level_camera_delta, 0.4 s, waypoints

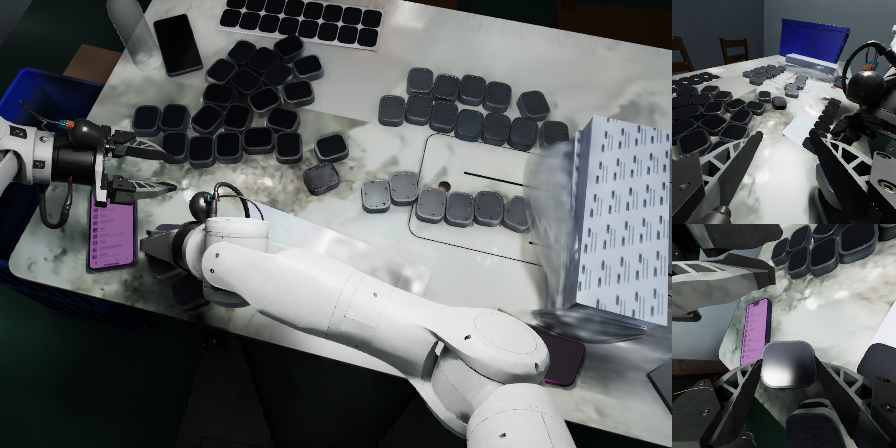R -264 771 321, -56 73 40, 83 53 19, 60. L -266 706 411, 88 45 13, 21 -15 -97, 64. Camera 835, 0 91 41, 100 0 0

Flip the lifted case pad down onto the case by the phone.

R491505502510493481488 L496502510504502506501
